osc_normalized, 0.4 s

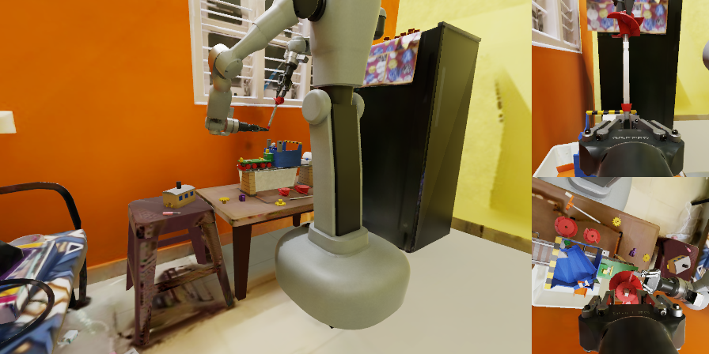R 360 44 541, 3 38 -93, -26 90 36, 36. L 363 123 366, -8 -99 -12, -100 8 1, 10. Camera -814 885 450, 81 -53 -25, -54 -84 1

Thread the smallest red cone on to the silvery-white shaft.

[0.004, 0.030, -0.066, 0.000, 0.000, 0.000, 1.00, 0.000, 0.000, 0.000, 0.000, 0.000, 0.000, 1.00]
